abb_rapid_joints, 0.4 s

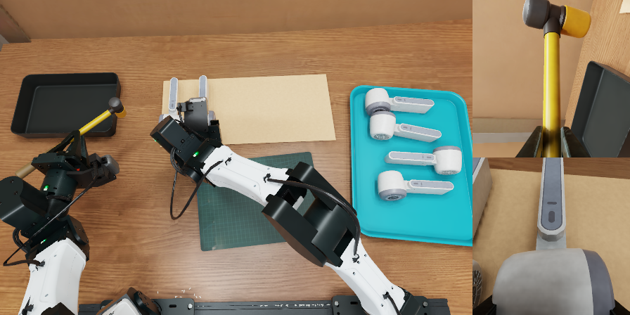R joints 52 139 102 -16 39 34, 443 135 43, 78 -3 -63, 3 -100 8, 51. L joints 36 73 24 33 39 90, 342 369 196, 98 -6 -20, -20 -15 -97, 13. Camera 65 39 801, 35 2 -94, -1 -100 -2
T_ROB_R: MoveAbsJ [52.2,139.1,102.2,-16.2,38.6,34.1], vmax, fine, tool0;
T_ROB_R: g_MoveTo 51.1;
T_ROB_L: MoveAbsJ [36.1,72.8,24.4,33.5,38.8,90.4], vmax, fine, tool0;
T_ROB_L: g_MoveTo 12.7;

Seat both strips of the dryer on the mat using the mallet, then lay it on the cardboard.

T_ROB_R: MoveAbsJ [52.1,139.6,101.9,-15.2,38.4,33.9], vmax, fine, tool0;
T_ROB_R: g_MoveTo 39.9;
T_ROB_L: g_MoveTo 0.0;
